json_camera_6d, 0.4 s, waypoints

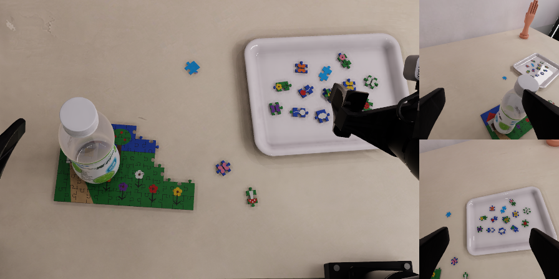R 202 -47 687, -21 -48 85, 95 11 30, 100. L -242 -35 586, 47 -61 64, 85 52 -12, 100. Camera 836, 9 -27 -96
{"right": {"position": [0.202, -0.047, 0.687], "rotation": [0.238, -0.871, -0.429, 0.949, 0.113, 0.295], "gripper": 0.100}, "left": {"position": [-0.242, -0.035, 0.586], "rotation": [0.261, -0.593, -0.762, 0.846, 0.521, -0.115], "gripper": 0.100}}

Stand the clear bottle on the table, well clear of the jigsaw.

{"right": {"position": [0.152, -0.071, 0.761], "rotation": [0.226, -0.974, 0.004, 0.954, 0.222, 0.200], "gripper": 0.100}, "left": {"position": [-0.175, -0.006, 0.584], "rotation": [0.563, -0.606, -0.561, 0.650, 0.745, -0.153], "gripper": 0.100}}
